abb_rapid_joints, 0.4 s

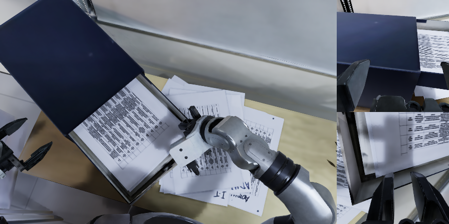R joints -139 -60 96 -10 50 7 57, 252 24 289, 18 48 -86, 54 68 49, 18. L joints 58 70 94 11 -68 32 -79, 165 352 315, 84 -47 -26, -49 -87 1, 81. Camera 73 23 957, 30 7 -95, 21 -98 0
T_ROB_R: MoveAbsJ [-139.4,-59.5,96.2,-9.6,50.3,7.2,57.0], vmax, fine, tool0;
T_ROB_R: g_MoveTo 18.4;
T_ROB_L: MoveAbsJ [58.2,70.0,93.6,11.1,-68.0,32.4,-79.0], vmax, fine, tool0;
T_ROB_L: g_MoveTo 81.3;

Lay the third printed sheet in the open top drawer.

T_ROB_R: MoveAbsJ [-126.6,-75.6,91.7,-11.5,40.2,17.5,49.1], vmax, fine, tool0;
T_ROB_R: g_MoveTo 18.3;
